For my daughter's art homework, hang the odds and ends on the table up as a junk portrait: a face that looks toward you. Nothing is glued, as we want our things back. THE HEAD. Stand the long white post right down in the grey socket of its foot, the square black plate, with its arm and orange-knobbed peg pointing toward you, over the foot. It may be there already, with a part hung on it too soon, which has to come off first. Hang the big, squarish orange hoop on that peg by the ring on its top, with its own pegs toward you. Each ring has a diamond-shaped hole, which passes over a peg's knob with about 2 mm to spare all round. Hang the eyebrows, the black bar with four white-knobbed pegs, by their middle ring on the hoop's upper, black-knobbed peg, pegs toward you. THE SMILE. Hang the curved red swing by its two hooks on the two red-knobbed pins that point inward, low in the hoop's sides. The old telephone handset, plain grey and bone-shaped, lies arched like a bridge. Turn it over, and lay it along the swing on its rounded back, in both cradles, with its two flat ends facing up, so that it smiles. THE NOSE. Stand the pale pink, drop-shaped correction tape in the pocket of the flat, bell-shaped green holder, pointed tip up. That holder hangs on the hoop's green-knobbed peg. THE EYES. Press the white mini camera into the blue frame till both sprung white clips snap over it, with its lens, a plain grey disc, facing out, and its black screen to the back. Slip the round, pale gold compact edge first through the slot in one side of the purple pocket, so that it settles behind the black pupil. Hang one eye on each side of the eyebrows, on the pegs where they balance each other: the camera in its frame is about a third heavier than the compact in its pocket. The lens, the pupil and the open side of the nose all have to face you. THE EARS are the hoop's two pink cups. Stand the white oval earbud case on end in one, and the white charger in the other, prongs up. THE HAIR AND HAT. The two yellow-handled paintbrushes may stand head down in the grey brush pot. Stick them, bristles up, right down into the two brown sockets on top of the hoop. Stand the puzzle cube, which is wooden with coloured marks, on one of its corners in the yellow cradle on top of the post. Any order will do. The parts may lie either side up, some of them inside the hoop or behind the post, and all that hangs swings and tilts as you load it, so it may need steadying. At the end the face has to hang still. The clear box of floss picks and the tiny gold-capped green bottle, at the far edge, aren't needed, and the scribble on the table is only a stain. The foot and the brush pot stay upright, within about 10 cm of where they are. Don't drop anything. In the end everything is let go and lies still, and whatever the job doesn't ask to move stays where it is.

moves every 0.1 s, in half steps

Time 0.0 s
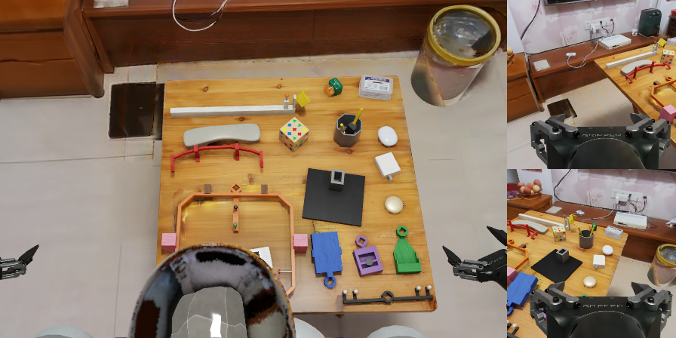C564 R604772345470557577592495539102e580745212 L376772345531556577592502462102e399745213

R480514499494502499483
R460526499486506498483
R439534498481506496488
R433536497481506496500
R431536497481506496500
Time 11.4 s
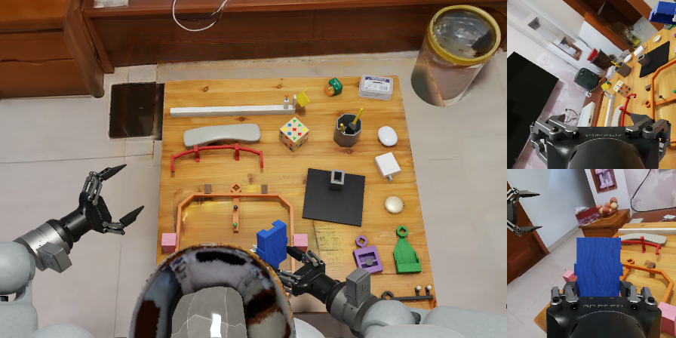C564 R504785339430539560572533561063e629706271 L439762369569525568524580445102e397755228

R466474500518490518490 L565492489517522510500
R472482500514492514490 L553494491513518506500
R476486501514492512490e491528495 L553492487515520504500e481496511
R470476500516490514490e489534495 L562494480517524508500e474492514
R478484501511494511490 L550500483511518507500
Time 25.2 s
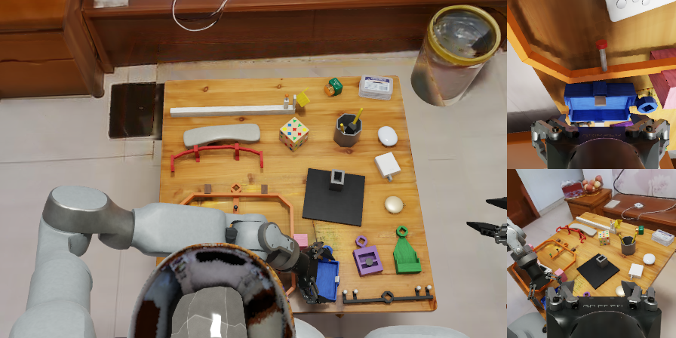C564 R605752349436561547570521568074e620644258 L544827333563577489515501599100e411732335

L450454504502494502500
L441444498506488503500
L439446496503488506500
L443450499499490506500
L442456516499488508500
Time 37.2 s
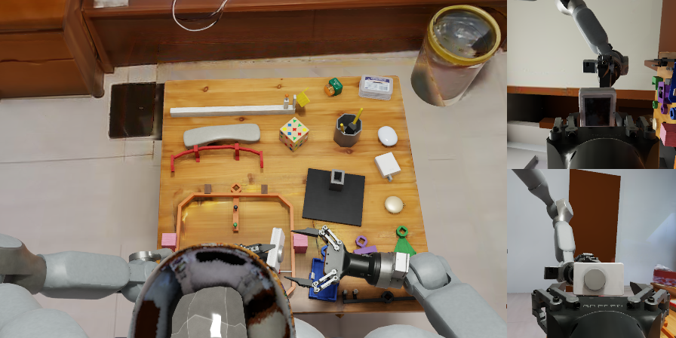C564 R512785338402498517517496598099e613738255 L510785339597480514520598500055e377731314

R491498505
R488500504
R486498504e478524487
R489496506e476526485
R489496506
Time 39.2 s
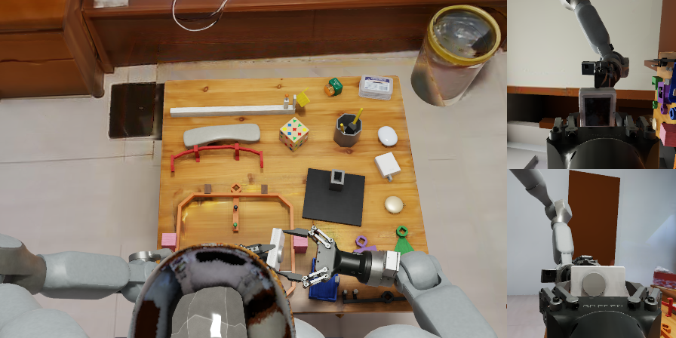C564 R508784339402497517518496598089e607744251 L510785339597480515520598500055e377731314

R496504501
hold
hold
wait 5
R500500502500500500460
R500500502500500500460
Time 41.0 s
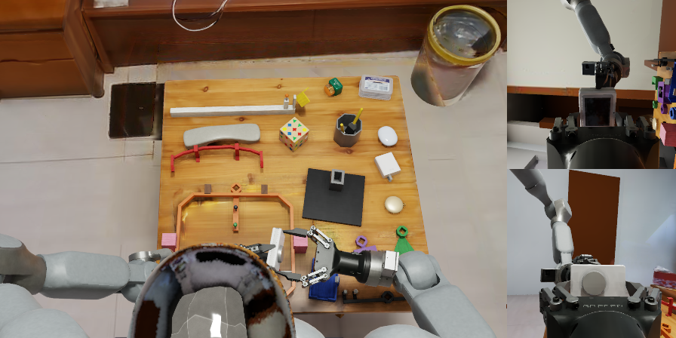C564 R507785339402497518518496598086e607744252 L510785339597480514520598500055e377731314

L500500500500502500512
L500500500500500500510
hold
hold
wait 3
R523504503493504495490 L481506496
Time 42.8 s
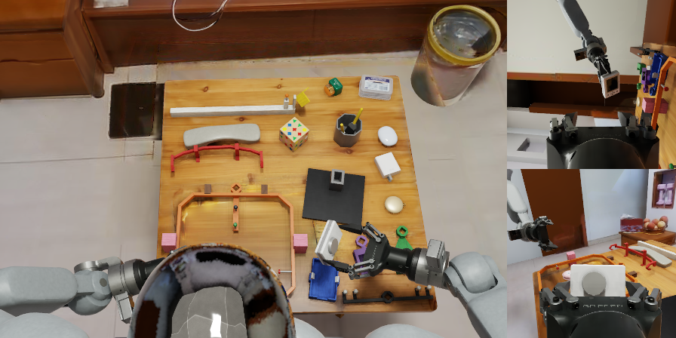C564 R539792347412532535540510591086e621721247 L482784339596492526509600497065e359716299

R552506509489508479490e520452499 L436476504495486511500
R550508510489508479490e516456500 L436478504496486513500
R547506508489506479490 L436480504496486513500
R546506510489504477490 L436478504495486511500
R542506511489504477490 L434480505493486511500
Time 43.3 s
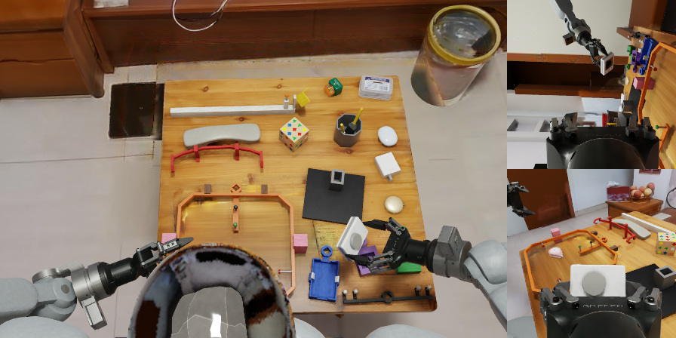C564 R552795350423552536548511587086e626708249 L464779341592504539498600493065e350700285

R535506507491504479490 L440482504495488511500
R531508506491502477490 L442480504495488511500
R529510508488500473490 L436480504496488513500
R519504508493500479490 L450484504497490508500
R511506509493498477490 L452482506497490508500
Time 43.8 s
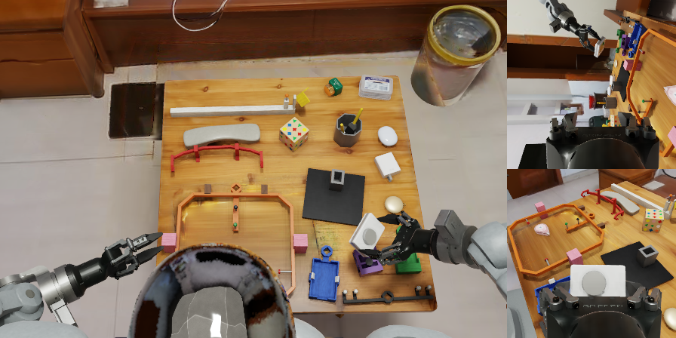C564 R560798352437570533552508585086e629699254 L449776342586515548489599489065e347687271

R510516503488496469490 L440480506495488511500
R503502508495494480490e500506514 L458484505499492506500
R491504505496492482490 L466486504499492506500
R490520497490492471490 L454484506497490508500
R470516500492486471490 L446484507497490510500e506452469
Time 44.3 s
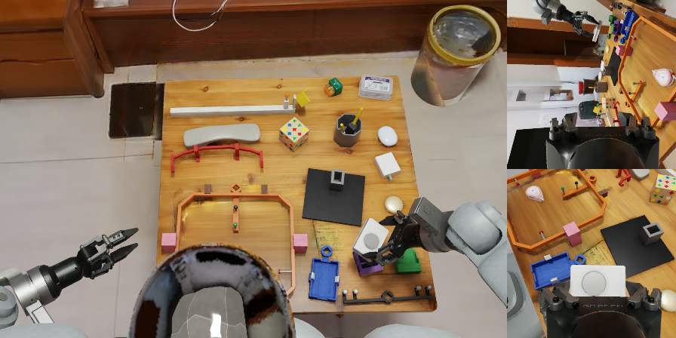C564 R562803351456587522549503587086e629704259 L436772343580523555482597484065e347677260

R457518496494482472490 L456484506497492508500e507456479
R445524483495480474490 L462488503497492506500
R438524472495476480490 L466492500497492506500
R455512482496486488490 L484496500
R469514478496486486490e521392612 L490494501
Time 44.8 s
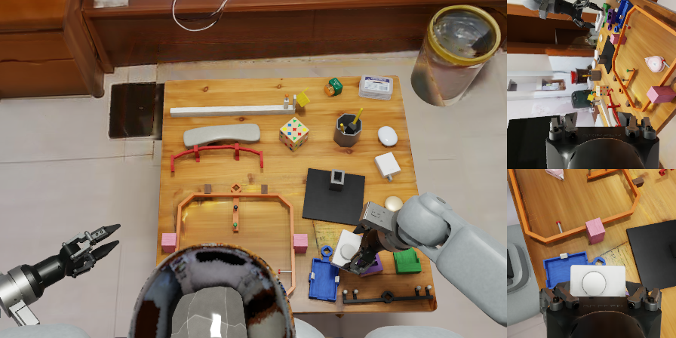C564 R550809347468594512535500594086e627712270 L428770344575529559478596481065e348670256

R492508487498490482490e513382613 L494496501
R478516471495486478490e491366650 L488496502500498502500
R483520466495484476490e475362665 L488496502
R490524457494482472490e465370662 L492498503
R507522459496482472490e457380647 L496498503500498502500
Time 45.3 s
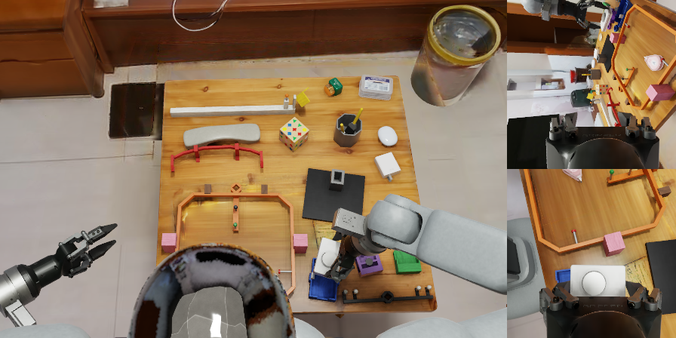C564 R539812342473596506526501597086e625696294 L426770344575530560478595481065e349669255

R519518463497484474490e455398619 L496498503
R519510473499486480490e461428584 L498498500
R502504486501490490490 L496498501
R490504485497494496490 L496498503
R490504487497496496490e478484533
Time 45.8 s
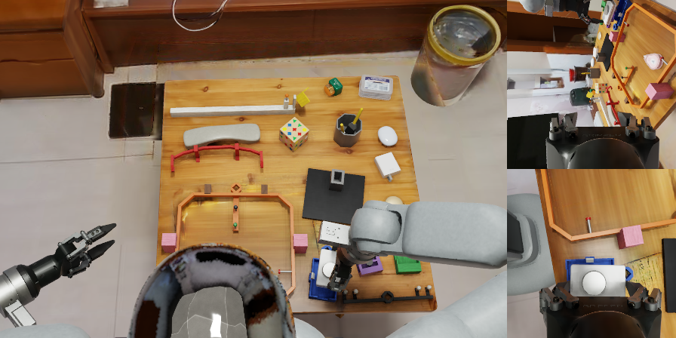C564 R541814337484599503518500598086e619684310 L426770344574530560477595480065e349668254

R491504489500496498490e475478538
R493502493502494498490
R493504491500496498490
R491504489498496498490e474482532 L496500501
R493502493e477480527
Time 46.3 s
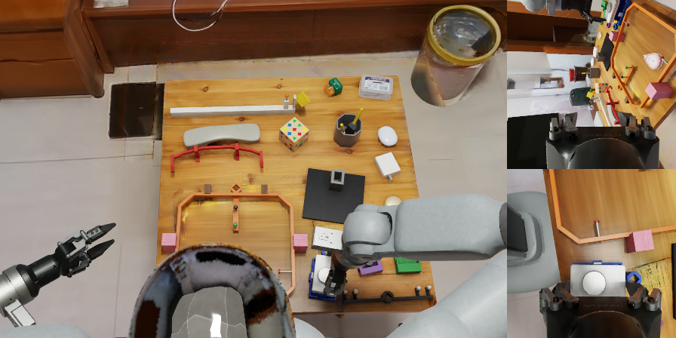C564 R538816334485599502516501599086e614680317 L426770344574530560477595481065e349668254

hold
hold
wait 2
R500504500500500502490
R500508500501498506490
R504512499499498508490e489482511
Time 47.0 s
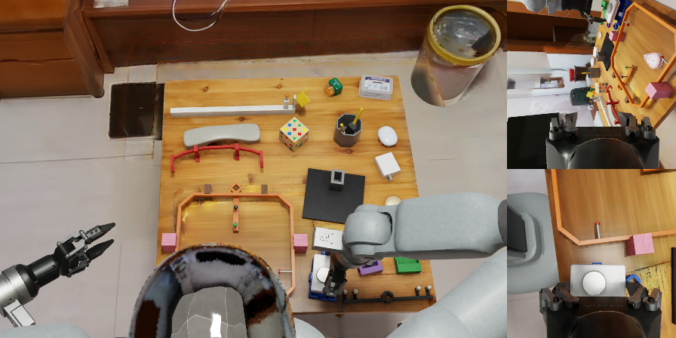C564 R537816335483599502513500599086e613679319 L426770344574530560477595481065e349668254

R508514499499500506490e484478516
R511508505
R506508501500500502490
R502510502499500506490e491490509
R504508499e489488509
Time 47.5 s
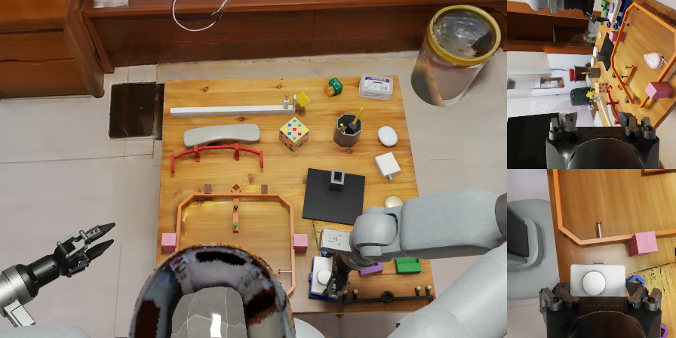C564 R538819334477597501513502599086e611675321 L426770344574530560477595481065e349668254

R506504503
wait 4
R502500500
R502498500
hold
Re489492509
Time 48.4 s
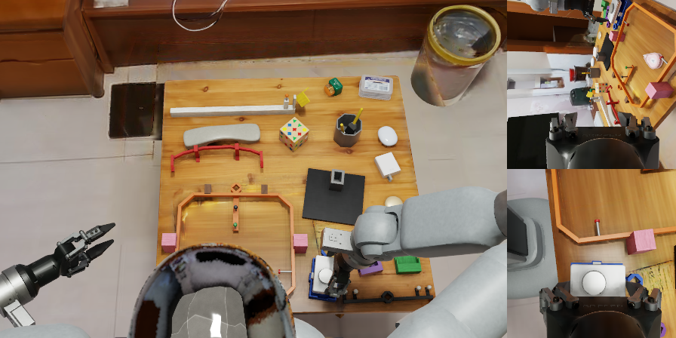C564 R539819335478597501513502599086e610674322 L426770344574530560477595481065e349668254

R500510498e484496518
R502518500
R504524497
R501526496
R501524496
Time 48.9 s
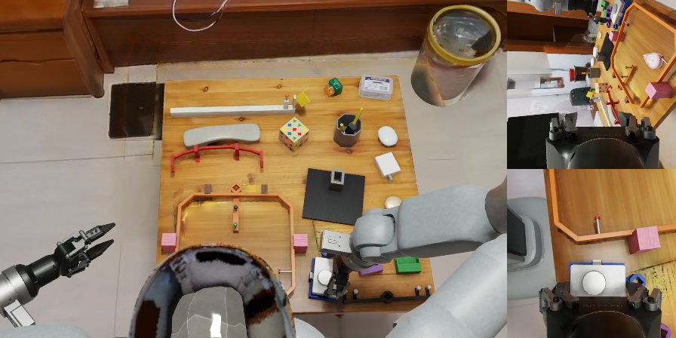C564 R538823335478597501513502599086e607676325 L426770344574530560477595481065e349668254

R502520498e482508518
R502518498e482504518
R504510497
R502510498
R502512498
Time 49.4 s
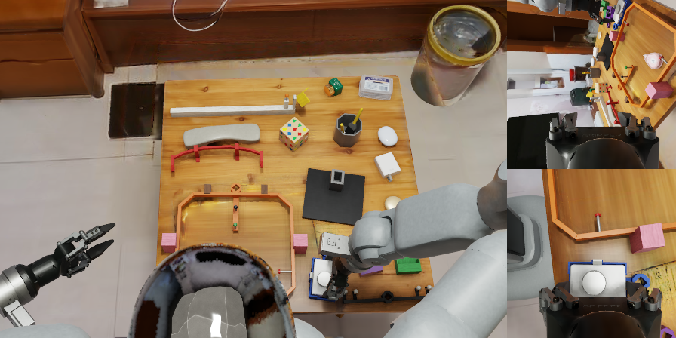C564 R539826335478597501513502599086e604677328 L426770344574530560477595481065e349668254

R502514498
R500512498
R500508498
R500504498e491500509
Re491498509
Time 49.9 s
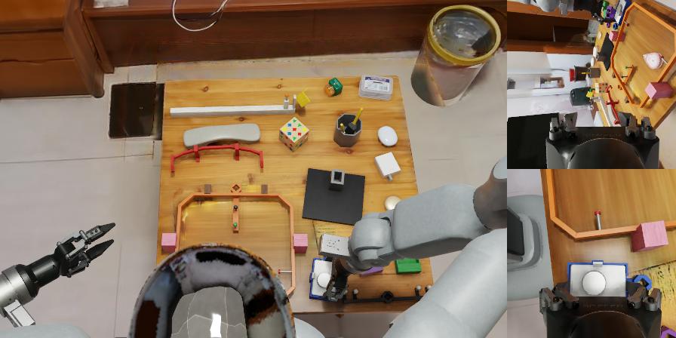C564 R539828335478597501514502599086e603678329 L426770344574530560477595481065e349668254

hold
hold
hold
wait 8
R500502498500500498516
R500502498500500498516
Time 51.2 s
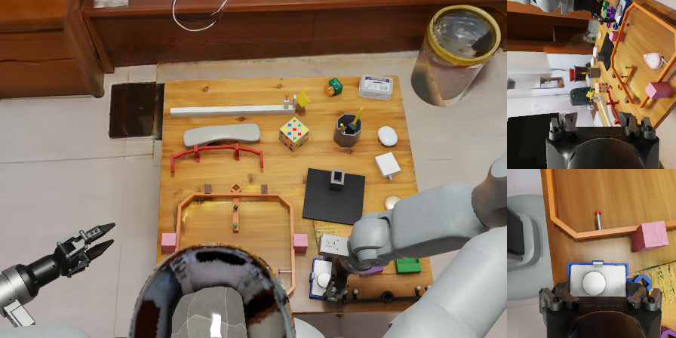C564 R539828335478598501514502599091e603677330 L426770344574530560477595481065e349668254

R500502498500498500513
R502502498500500500505
hold
hold
R501502496
R501502496
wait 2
R504482497
R508464499
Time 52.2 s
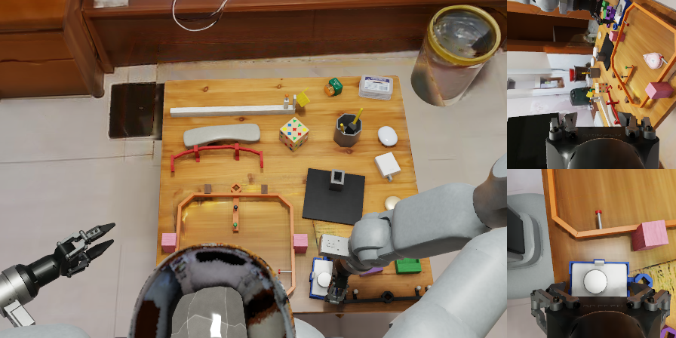C564 R539826334479598501514502599100e603676329 L426770344574530560477595481065e349668254

R488448504502496502500
R467444506504492503500
R445454509505490505500
R433468513503490506500
R433474513503490504500
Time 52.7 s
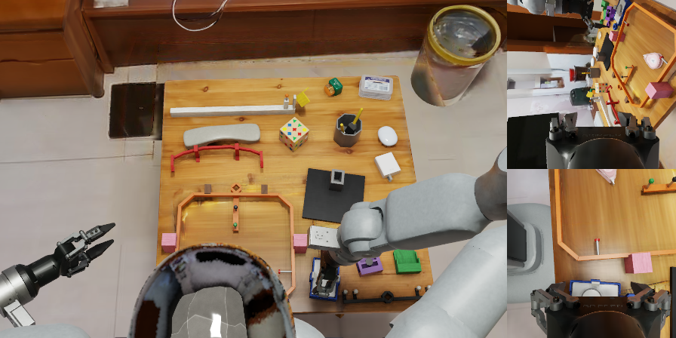C564 R529815337476597502508499600100e601670330 L426770344574530560477595481065e349668254

R431482515501488504500
R427490516499488504500
R432494521498490502500
R432496521498490502500
R430498521499488504500
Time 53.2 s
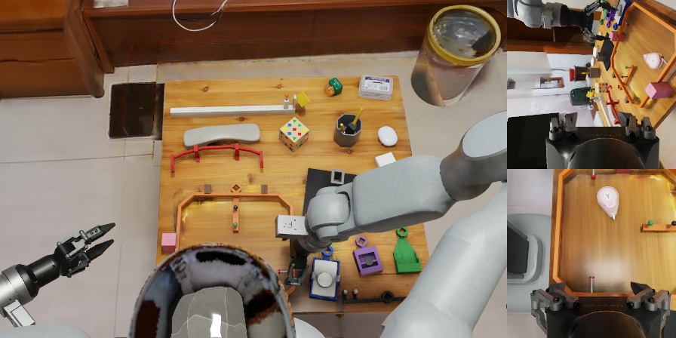C564 R512813341473596498498501600100e590671338 L426770344574530560477595481065e349668254

R434500519497488504500e440502536
R432502517498488502500e436502535
R430504519502486502500
R431504513501486504500
R431504511501484504500
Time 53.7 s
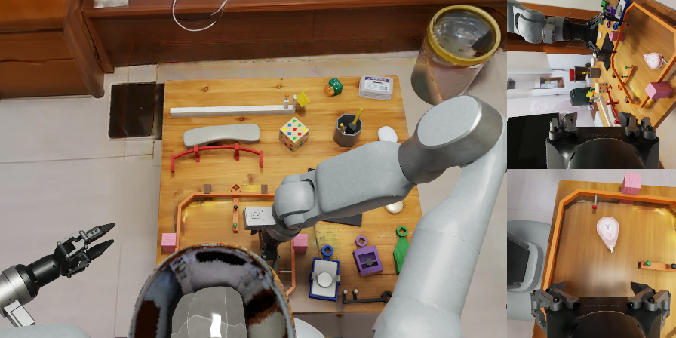C564 R494814344470595494487502599100e576673346 L426770344574530560477595481065e349668254

R429504513503484504500
R433504511503486504500
R459504507502490502500
R467504506500494502500
R467502506500494502500e493524505
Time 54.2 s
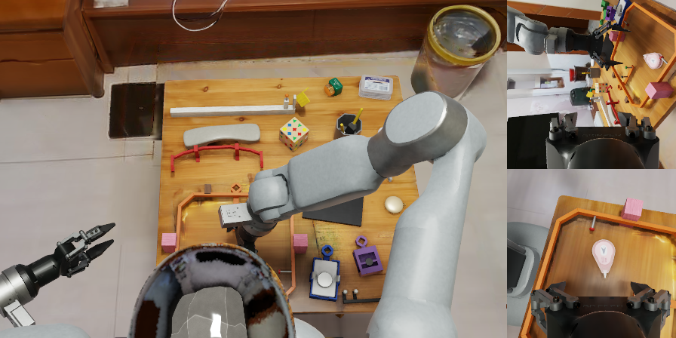C564 R482815347469595492477500597100e566676350 L426770344574530560477595481065e349668254

R467502508501494504500e495526505
R472502506
R481502507500496502500
R480500503
R484500504
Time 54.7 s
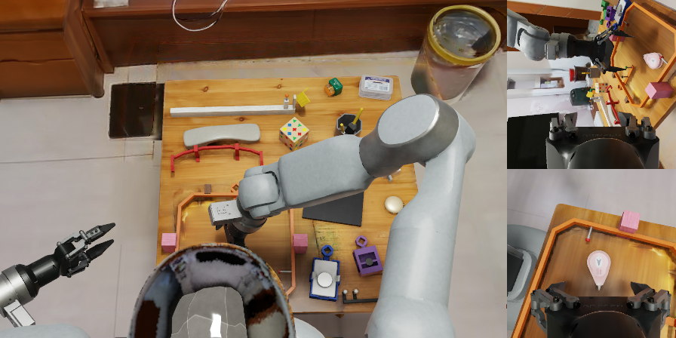C564 R476815348467594492475500597100e564680350 L426770344574530560477595481065e349668254

R486500502e502516500
R488502502500496500500e506518499
R486502502
R489500506
R492500503
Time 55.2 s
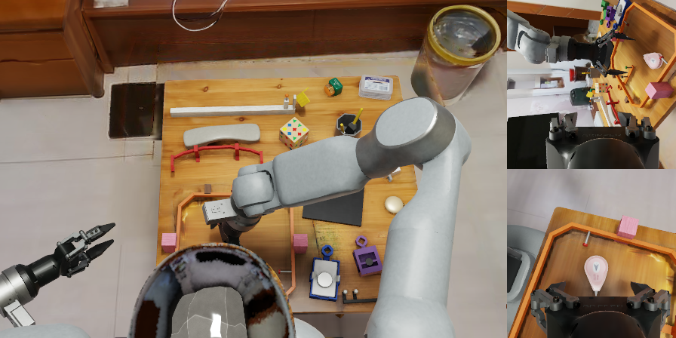C564 R474815349467594491473500596100e563682351 L426770344574530560477595481065e349668254

hold
hold
hold
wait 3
R494516497500500502467
R487532494498500502467
